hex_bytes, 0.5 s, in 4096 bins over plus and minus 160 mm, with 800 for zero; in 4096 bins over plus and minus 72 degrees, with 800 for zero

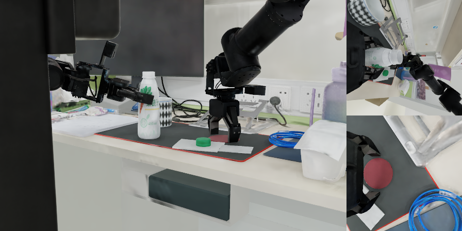R 143 268 1072, 0 100 0, 38 0 -92, 100. L -64 147 1098, 97 25 -4, -4 1 -100, 57. Camera 267, 0 18 98, 100 0 0

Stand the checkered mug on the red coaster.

6DA5133E87F27F884E030800800800800800800D82
